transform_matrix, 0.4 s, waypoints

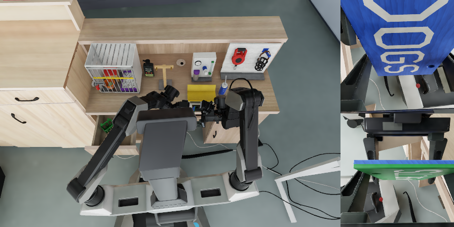R 301 -141 150, 22 93 -30, 95 -27 -13, 80. L 300 -121 102, -29 -69 -67, -95 28 13, 80. Camera -109 -16 997, 46 -3 -89, -10 -100 -2
right matrix: 0.197 0.955 0.222 0.301 0.254 -0.268 0.929 -0.141 0.947 -0.127 -0.296 0.150; gripper: 0.080
left matrix: -0.092 -0.951 -0.294 0.300 -0.673 0.277 -0.686 -0.121 0.734 0.135 -0.666 0.102; gripper: 0.080

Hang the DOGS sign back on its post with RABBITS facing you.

right matrix: 0.207 0.953 0.223 0.301 0.255 -0.272 0.928 -0.141 0.944 -0.135 -0.300 0.148; gripper: 0.038
left matrix: -0.092 -0.951 -0.294 0.300 -0.673 0.277 -0.685 -0.121 0.734 0.135 -0.666 0.103; gripper: 0.097
